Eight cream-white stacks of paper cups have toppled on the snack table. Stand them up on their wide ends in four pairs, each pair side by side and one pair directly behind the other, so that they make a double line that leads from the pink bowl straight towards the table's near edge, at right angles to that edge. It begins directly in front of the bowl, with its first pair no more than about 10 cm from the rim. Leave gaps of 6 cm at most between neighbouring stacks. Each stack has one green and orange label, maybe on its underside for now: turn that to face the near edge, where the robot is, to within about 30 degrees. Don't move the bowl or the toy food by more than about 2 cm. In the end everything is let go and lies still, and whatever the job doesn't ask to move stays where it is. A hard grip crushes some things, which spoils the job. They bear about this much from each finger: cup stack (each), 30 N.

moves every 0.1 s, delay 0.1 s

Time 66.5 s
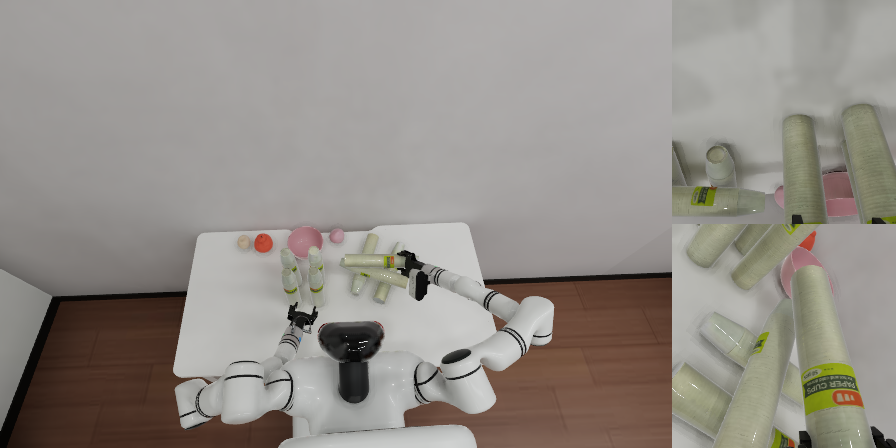C558 R556809397449564557492431572050e618725312 L473811353519562576404495528059e408755273

R511495513500484496500 L522506500494510502500e503502524
R509493514500484495500 L523505500493509501500
R503489512499485492500 L523502501494510502500
R500486510499486489500 L522501501495511502500
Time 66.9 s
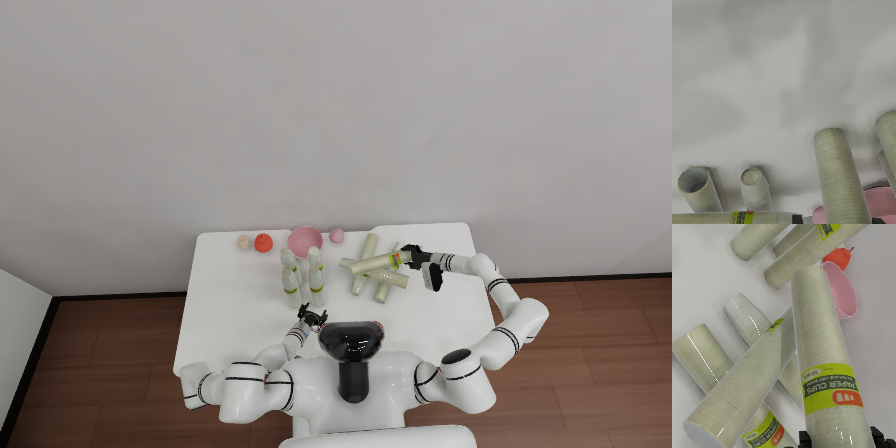C558 R560806402443569544470432567049e614728316 L482813353527570566409496542059e408754285

R494484504500486486500 L522499499495511502500
R492484499500488484500 L520499499494511502500
R484483492502489484500 L519497499494511502500
R481483488503490483500 L518496500495510502500
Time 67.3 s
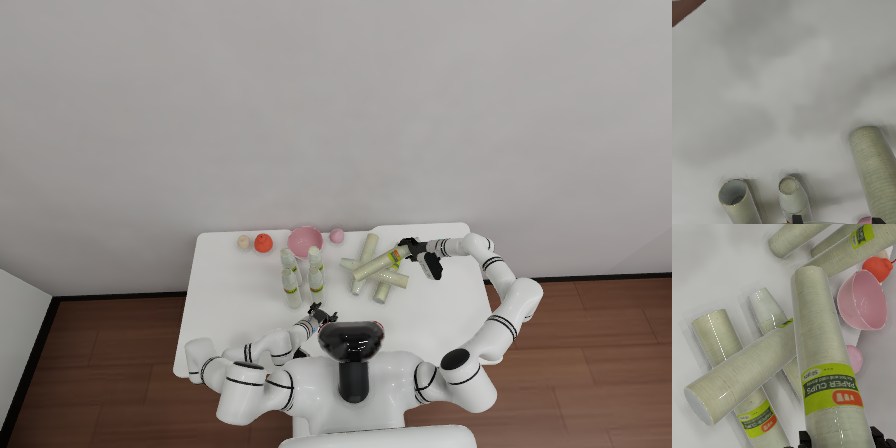C558 R556799403452580536446441560049e611716325 L492813352536576554418499557059e410750299

R477485481504491482500 L517496500495510502500
R474484480506492483500 L516496501495510502500
R482491485504493489500 L508497503498506502500
R483493485505493489500 L507498505498506501500
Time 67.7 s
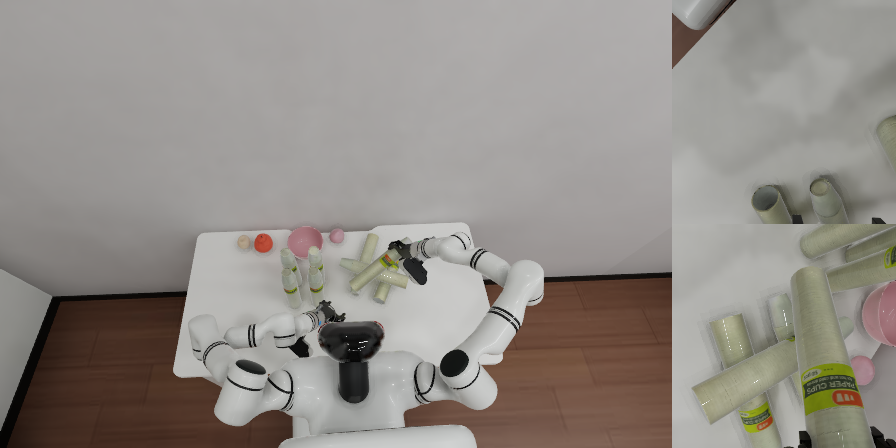C558 R547793396466586538429450550049e607700329 L498811352541580545425501567059e411744311

R482492481506496486500 L509499504496508501500
R477491480505493489500 L507497507497506501500
R480493481504494488500 L507497508497506501500
R482495479504496487500e480503514 L507498509497507501500
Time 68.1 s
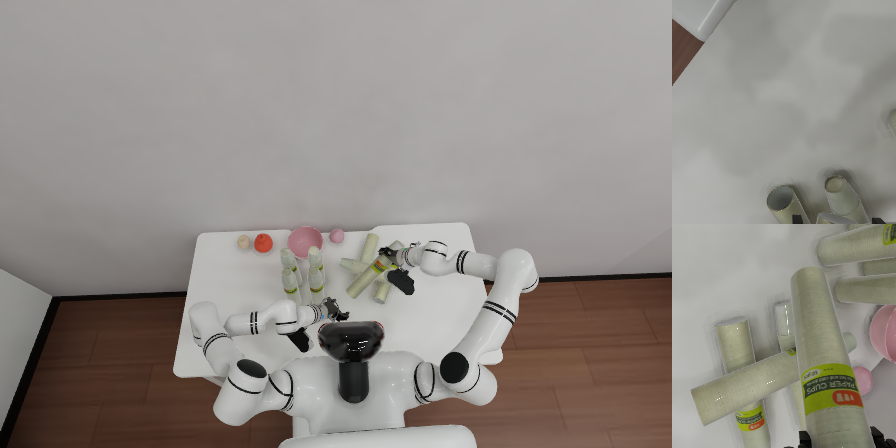C558 R541790389480588544421459546049e600692332 L502811353545582535433505574059e413738318

R476493479505494489500e480508515 L506497511498506501500
R488497488502497494500 L502499507499503501500
R491497491502497494500 L502499506499502500500
R492497492502499493500 L503500505498503501500
